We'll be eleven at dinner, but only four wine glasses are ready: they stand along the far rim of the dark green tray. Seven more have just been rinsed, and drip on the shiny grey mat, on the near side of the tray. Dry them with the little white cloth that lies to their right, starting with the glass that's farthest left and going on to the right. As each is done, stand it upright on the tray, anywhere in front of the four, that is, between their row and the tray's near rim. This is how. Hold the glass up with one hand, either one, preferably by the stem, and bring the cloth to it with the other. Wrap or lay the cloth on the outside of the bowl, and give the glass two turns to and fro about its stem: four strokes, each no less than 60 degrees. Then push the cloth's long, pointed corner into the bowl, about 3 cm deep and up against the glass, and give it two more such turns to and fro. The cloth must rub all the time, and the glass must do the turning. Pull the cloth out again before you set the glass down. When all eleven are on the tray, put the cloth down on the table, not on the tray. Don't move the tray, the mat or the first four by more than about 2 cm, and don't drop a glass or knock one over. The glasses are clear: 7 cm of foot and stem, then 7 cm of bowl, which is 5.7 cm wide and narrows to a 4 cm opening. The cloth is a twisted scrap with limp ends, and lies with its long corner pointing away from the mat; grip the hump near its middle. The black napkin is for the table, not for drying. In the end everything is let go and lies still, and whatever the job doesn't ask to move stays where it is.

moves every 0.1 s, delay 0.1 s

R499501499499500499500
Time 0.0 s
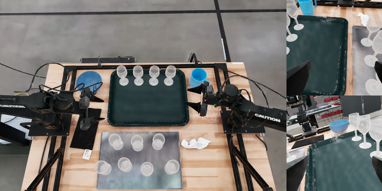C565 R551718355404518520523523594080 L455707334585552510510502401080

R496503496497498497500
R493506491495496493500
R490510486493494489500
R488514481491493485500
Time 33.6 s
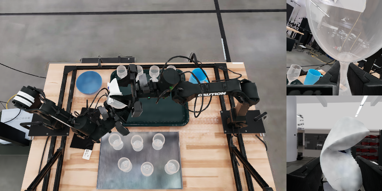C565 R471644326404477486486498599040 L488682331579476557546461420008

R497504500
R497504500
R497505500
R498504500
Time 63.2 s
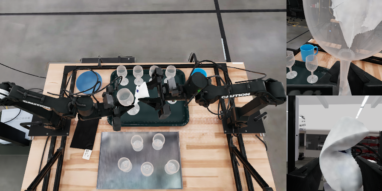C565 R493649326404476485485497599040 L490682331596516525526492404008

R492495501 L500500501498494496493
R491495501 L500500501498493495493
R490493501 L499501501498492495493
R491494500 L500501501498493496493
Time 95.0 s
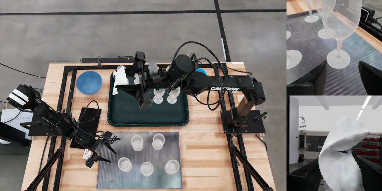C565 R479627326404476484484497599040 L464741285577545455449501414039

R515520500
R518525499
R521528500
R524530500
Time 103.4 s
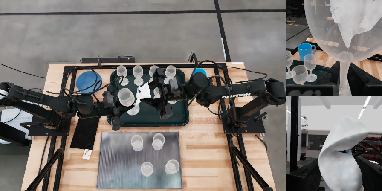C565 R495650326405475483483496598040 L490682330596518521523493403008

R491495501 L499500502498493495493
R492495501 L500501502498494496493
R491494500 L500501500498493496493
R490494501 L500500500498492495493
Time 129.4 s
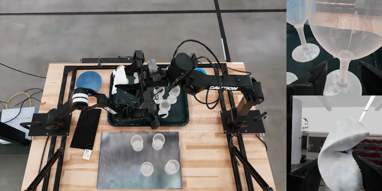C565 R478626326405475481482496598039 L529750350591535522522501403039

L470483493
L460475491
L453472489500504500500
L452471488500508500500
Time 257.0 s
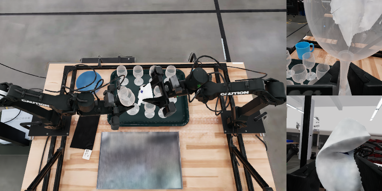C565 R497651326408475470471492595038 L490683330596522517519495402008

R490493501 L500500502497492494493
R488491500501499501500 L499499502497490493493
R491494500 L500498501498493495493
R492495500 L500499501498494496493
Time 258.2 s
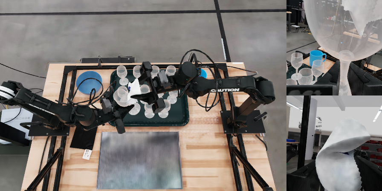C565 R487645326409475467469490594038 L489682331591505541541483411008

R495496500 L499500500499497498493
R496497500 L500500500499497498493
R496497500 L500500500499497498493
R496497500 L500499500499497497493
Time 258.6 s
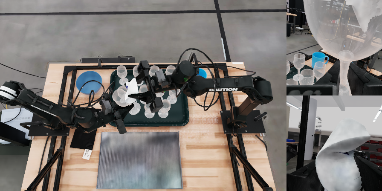C565 R485644326409475467469490595038 L489682331589503546545481413008

R497498500 L500500501499498498493
L499499501498493495493
L499499501496487491493
L499499500501498493493
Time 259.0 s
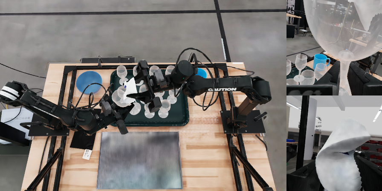C565 R484643326409475467469490595038 L489682332585499552550477417008

L500499500507511497493
L501499498511519500493
L501499497511519500493
L501499497511518500493
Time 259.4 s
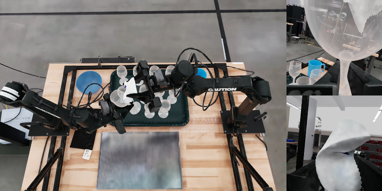C565 R484643326409475467469490595038 L489682332591491540538482409008

L501499496511519500493
L500498497511519499493
L500499497511519499493
L500499496511519500493
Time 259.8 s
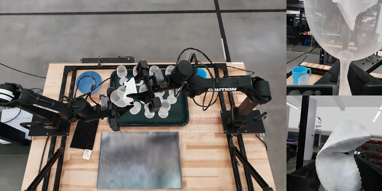C565 R484643326409475467469490595038 L490681331598488517516494401008

L500500496511518500493
L500500497510518500493
L500499497511519500493
L500500497511519500493
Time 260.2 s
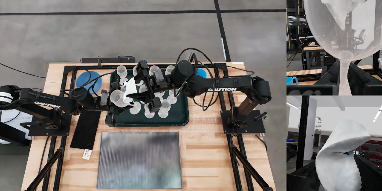C565 R484643326409475467469490595038 L490681330599487490491507401008

L499500496511519500493
L499501497511518500493
L499499497511519500493
L499501497510519500493
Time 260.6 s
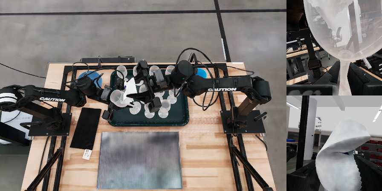C565 R484643326409475467469490595038 L490681328591491460462523410008

L499500497510519500493
L500499499502504500493
L501499502494489500493
L501499502489481500493
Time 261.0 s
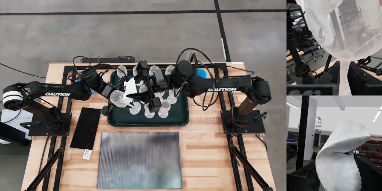C565 R484643326409475467469490595038 L490681327584495447450529418008

L501499503489481500493
L500499503489481500493
L500499503489482500493
L500499504489481500493
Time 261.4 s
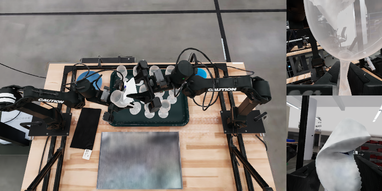C565 R484643326409475467469490595038 L490681328595489472474516405008

L500499503489481499493
L500499503489481499493
L500500504489481500493
L499499504489482500493
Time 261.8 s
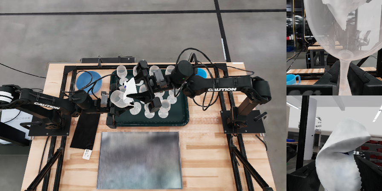C565 R484643326409475467469490595038 L490681329599487496496504400008

L499500503489482500493
L500500503489481500493
L500500503489481500493
L499500504489481500493
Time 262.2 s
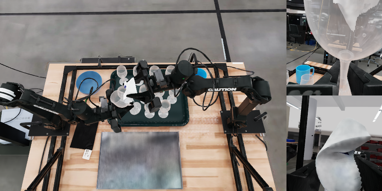C565 R484643326409475467469490595038 L490681331596488526525489404008

L499500503489482500493
L498501503489482500493
L498501503489481500493
L499500501494488500493
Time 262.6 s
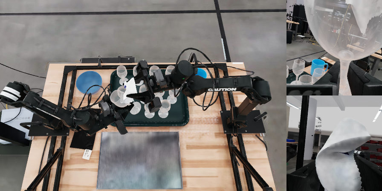C565 R484643326409475467469490595038 L489682332586494551548476416008

L500499500498496500493
hold
hold
hold
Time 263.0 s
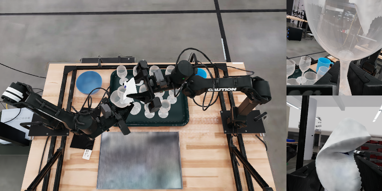C565 R484643326409475467469490595038 L489682332582496557554474420008

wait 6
L500500499504508500493
L501500499509515500493
L501500498511519500493
L501500497511518500493
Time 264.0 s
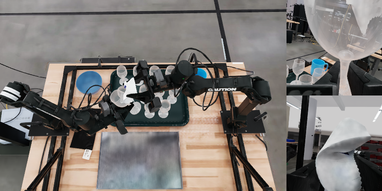C565 R484643326409475467469490595038 L489682332589492546543479412008

L501499497511518500493
L501499497511519500493
L500500497511519500493
L500501496511519500493
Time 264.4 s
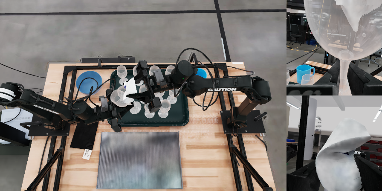C565 R484643326409475467469490595038 L490681331596488524523490403008

L500500497511518500493
L500499496511519500493
L500499497511519500493
L500500496511519500493
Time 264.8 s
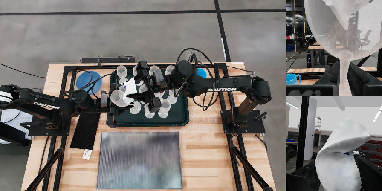C565 R484643326409475467469490595038 L490681330599487493493506400008

L499502496511519500493
L499501497511519500493
L499501496510519500493
L499501496510519500493
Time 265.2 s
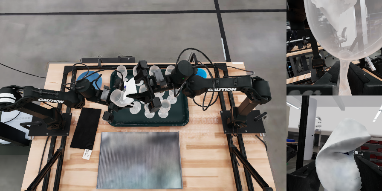C565 R484643326409475467469490595038 L490681329593490466468519407008

L499501497511518500493
L499500498511518500493
L500500499502504500493
L501500500494489500493
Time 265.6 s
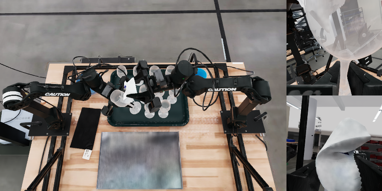C565 R484643326409475467469490595038 L490681327583496444448530420008

L501500502489481500493
R501498500 L501500503489481500493
L500500503489482500493
L500499503489482500493
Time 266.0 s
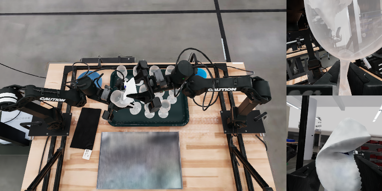C565 R484643326409475467469490595038 L490681328593490466468520407008

L500500504489481500493
L500501504489481500493
L500500503489482500493
L500500503489482500493
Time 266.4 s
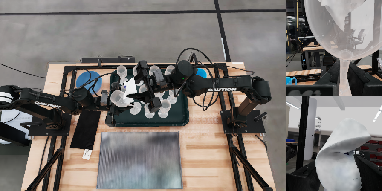C565 R484643326409475467469490595038 L490681329599487492493506400008

L499500504489481500493
L499500503490481500493
L500501503490481500493
L500501503489481500493
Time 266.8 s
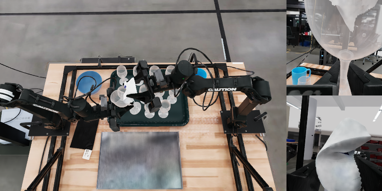C565 R484643326409475467469490595038 L490681330597488520519493402008

L499501503489481500493
L498501503489482501493
L499501502489482501493
L499501502489482500493
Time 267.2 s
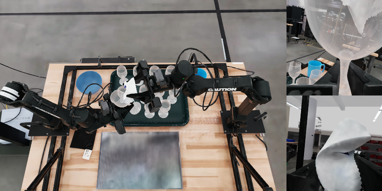C565 R484643326409475467469490595038 L489681331590491543540481411008

L499501501494489500493
L499501501498496500493
hold
hold
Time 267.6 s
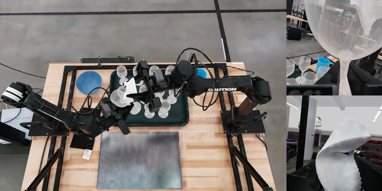C565 R484643326409475467469490595038 L489682332582496557554473420008

hold
R498495500 L500499500500500498493
R496488500 L500499500500500496493
R495485500 L500501500500500495493
R494486500 L499500500500500495493
R494487500 L500500499500500495493
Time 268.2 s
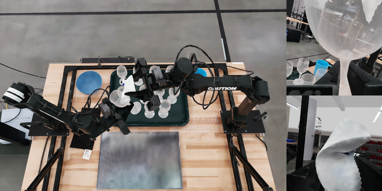C565 R483639326409475467469490595038 L489682332582491557553470421008

R495486500 L500500500500500495493
R496487500 L500500500500500495493
R493490500 L499501500500500495493
R491489499 L499501499500500495493
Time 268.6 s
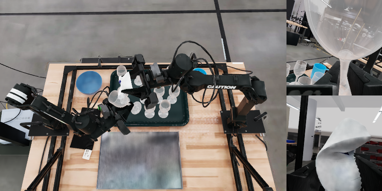C565 R481634326409475467469490595038 L489681332581486557551466421008

R490489501 L500499499500500494493
R491488500 L500500500500500494493
R490489500 L500500500500500494493
R490489501 L499500500500500495493
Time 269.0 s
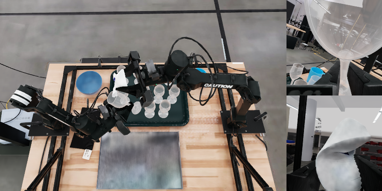C565 R477629325409475467469490595038 L488681332579479557548462421008

R493493501 L499500499500500497493
R496503500
R495511500
R494515501
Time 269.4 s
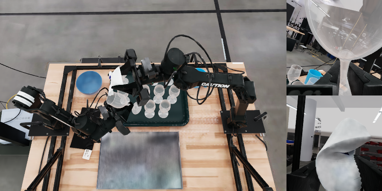C565 R474628325409475467469490595038 L488681332578477558546460421008

R494515500
R494515500
R496514500
R497514501
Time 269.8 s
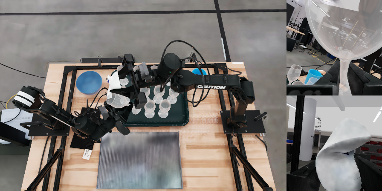C565 R472634325409476467469490595038 L488681332578477558546460421008

R498513501
R499512501
R499511500
R499510500
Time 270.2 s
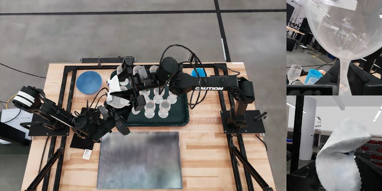C565 R471638325409476467469490595038 L488681332578477558546461421008

R499508500
R499506500
R499507500
R499505499
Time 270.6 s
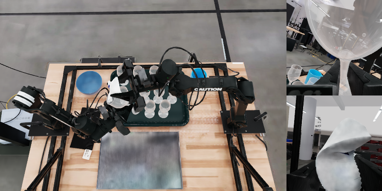C565 R471642325409476467469490595038 L488681332578477558546461421008

R498504499
R498504500
R497505501501500500500
R497504501
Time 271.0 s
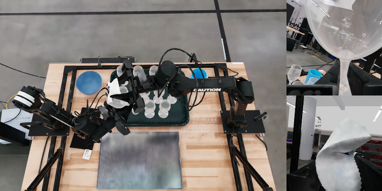C565 R471643325409476467469490595038 L488681332578477558546461421008

R497504500
R497504501
R498503501
R499502500 L501499500506506499493
